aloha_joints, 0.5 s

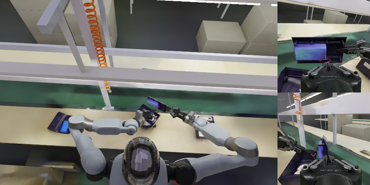R joints -135 -20 58 103 83 28 -25, 493 -185 251, 54 81 -23, 83 -56 -5, 5. L joints 5 -51 59 -122 -94 7 -49, 467 -110 237, 66 -59 -47, -55 -80 23, 3. Camera -87 14 1412, 52 1 -86, 5 -100 2
[0.094, -0.890, 1.022, -2.136, -1.648, 0.125, -0.863, 0.03, -2.353, -0.345, 1.017, 1.792, 1.444, 0.490, -0.441, 0.05]

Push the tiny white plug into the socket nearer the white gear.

[0.093, -0.930, 1.135, -2.125, -1.449, 0.216, -0.928, 0.00, -2.375, -0.375, 1.023, 1.786, 1.372, 0.446, -0.389, 0.00]
